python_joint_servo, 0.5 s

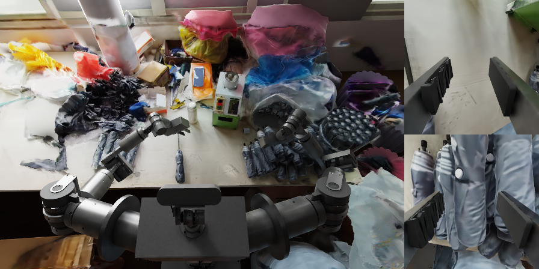R joints 147 -40 -123 -105 60 120 36, 458 -416 162, 21 4 -98, 22 -98 0, 54. L joints 36 81 -38 -70 -48 77 -67, 577 80 120, 18 -49 -85, 6 -86 51, 37. Camera -181 -44 1422, 50 2 -87, -1 -100 -2
right.servo_j([2.568, -0.707, -2.150, -1.831, 1.053, 2.095, 0.633])
right.gripper.move(0.054)
left.servo_j([0.620, 1.406, -0.656, -1.225, -0.834, 1.344, -1.168])
left.gripper.move(0.037)

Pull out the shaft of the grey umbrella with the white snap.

right.servo_j([2.495, -0.715, -2.147, -1.792, 0.989, 2.020, 0.579])
left.gripper.move(0.036)
